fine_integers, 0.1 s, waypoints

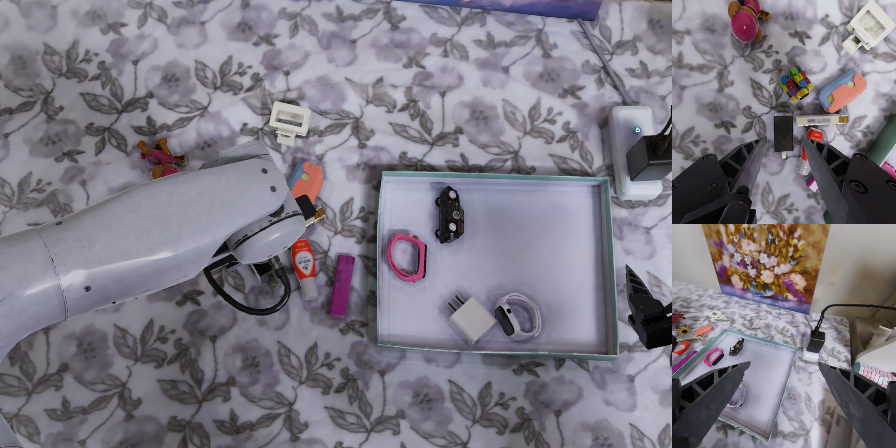R 360 -299 205, 80 22 -56, 28 -96 2, 78. L 402 140 67, 11 7 -99, 52 -85 0, 41. Camera 97 40 1091, 32 1 -95, 3 -100 0
36029,-29909,20537,-26538,-3991,-14056,7840,40214,14038,6732,-29820,-8343,-1982,4101

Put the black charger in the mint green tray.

36029,-29909,20537,-26539,-3991,-14056,7840,40212,14243,4352,-29820,-8313,-2008,3982
